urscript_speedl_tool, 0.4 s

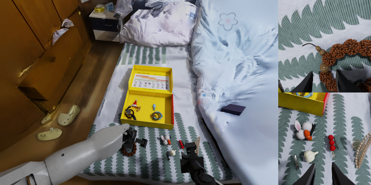R 225 745 173, -4 71 71, 99 -6 11, 24. L -63 842 270, 4 99 12, -33 13 -94, 34. Base. Camera 876, -1 80 60, 100 1 0

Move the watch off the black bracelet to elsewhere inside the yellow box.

speedl(in_tool([0.000, 0.000, 0.000, 0.00, 0.00, 0.00]), a=5) # right
rq_move(183) # right
speedl(in_tool([0.024, -0.002, -0.117, -0.03, 0.04, -0.01]), a=5) # left
rq_move(156) # left
set_base([0.000, 0.000, 0.000])
